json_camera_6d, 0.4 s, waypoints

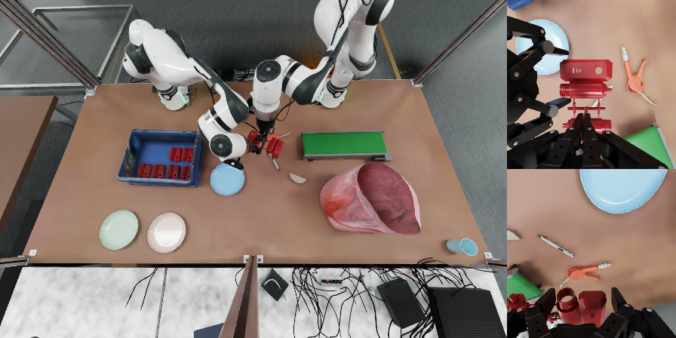R -17 -110 893, 20 -11 97, -91 -38 14, 80. L 50 -143 837, 2 35 94, 42 -85 31, 4. Camera 1056, -2 -34 -94
{"right": {"position": [-0.017, -0.110, 0.893], "rotation": [-0.355, 0.917, 0.181, -0.913, -0.381, 0.144], "gripper": 0.080}, "left": {"position": [0.050, -0.143, 0.837], "rotation": [-0.905, -0.392, 0.163, 0.424, -0.852, 0.306], "gripper": 0.004}}

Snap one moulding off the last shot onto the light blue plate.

{"right": {"position": [-0.017, -0.107, 0.891], "rotation": [-0.354, 0.919, 0.172, -0.913, -0.379, 0.150], "gripper": 0.080}, "left": {"position": [0.051, -0.142, 0.837], "rotation": [-0.904, -0.396, 0.163, 0.428, -0.851, 0.304], "gripper": 0.000}}
